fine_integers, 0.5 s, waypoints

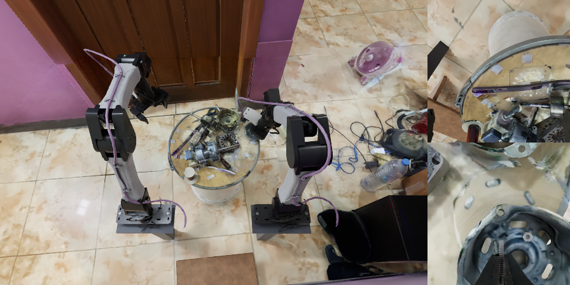R 338 -170 48, 20 33 -92, 85 -52 0, 3. L 352 217 170, -8 -12 -99, 73 -69 3, 89. Camera -181 -27 968, 45 2 -89, 0 -100 -2
33830,-17003,4831,-25378,-14163,-5052,260,35244,21714,16972,28053,12046,-1884,8924

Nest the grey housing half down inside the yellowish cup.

34033,-16927,4825,-25317,-13950,-5170,1760,35250,21711,16969,28038,12056,-1877,8960
